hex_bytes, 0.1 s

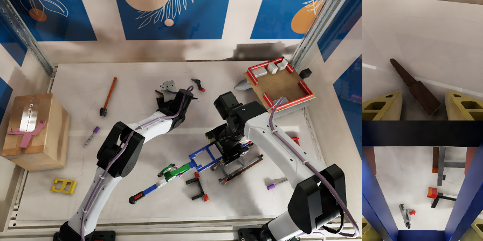R 123 776 306, -24 97 -4, 50 9 -86, 64. L -60 893 603, -27 49 83, 95 1 30, 39. Camera 905, 0 88 48, 100 0 0

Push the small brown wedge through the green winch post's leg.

800800800800800800C14800800800800800800938
